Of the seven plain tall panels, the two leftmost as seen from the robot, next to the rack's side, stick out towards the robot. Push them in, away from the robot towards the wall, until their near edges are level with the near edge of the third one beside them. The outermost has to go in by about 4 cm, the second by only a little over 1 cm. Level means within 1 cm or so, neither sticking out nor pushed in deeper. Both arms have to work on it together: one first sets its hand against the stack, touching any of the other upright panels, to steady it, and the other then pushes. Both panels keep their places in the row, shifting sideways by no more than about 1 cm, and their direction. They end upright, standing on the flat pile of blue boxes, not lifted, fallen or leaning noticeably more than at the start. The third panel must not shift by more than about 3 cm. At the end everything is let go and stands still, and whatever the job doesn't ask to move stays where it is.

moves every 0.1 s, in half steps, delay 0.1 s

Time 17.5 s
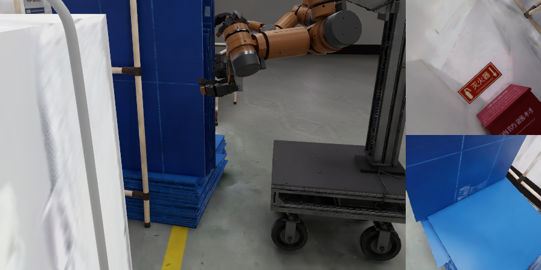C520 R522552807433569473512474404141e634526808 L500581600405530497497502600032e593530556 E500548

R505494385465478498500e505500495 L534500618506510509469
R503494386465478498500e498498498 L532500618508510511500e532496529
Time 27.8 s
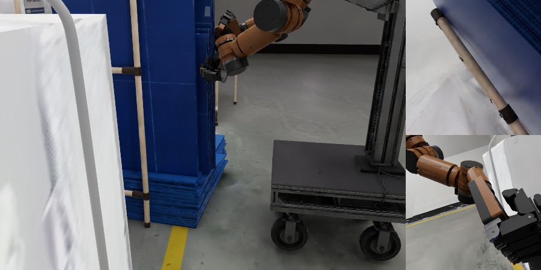C520 R515548722477508403548414481140e611519805 L498578687403500522522489597000e570519581 E500548

R554500541500500500510 L585500454500502500540
R548500548 L579498443498500502540
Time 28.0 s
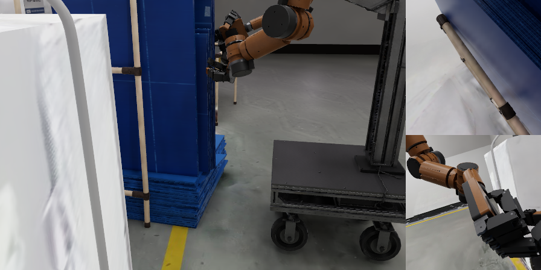C520 R523547727477508403549415481150e616520811 L510577681403500523523488597041e578524571 E500548

R542500553 L570496436498500500540
R531500545 L548496442500502500540
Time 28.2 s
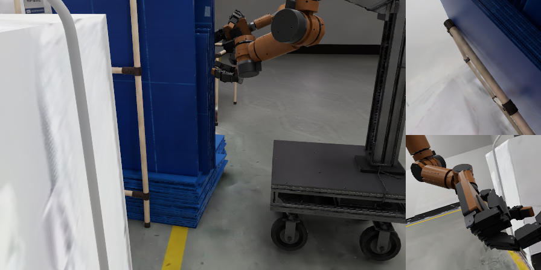C520 R526547731477508403548415481150e619521815 L515577676403500522522489597066e583526564 E500548

R521500537 L531496449500502500540
R513500524 L518498466500500500540
